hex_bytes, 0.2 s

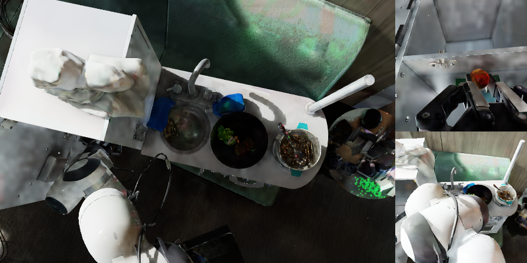R -296 1099 185, 22 69 69, -95 -2 32, 32. Camera 1051, 0 99 17, 100 0 0

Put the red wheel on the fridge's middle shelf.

8057FE82D80080980EFFF
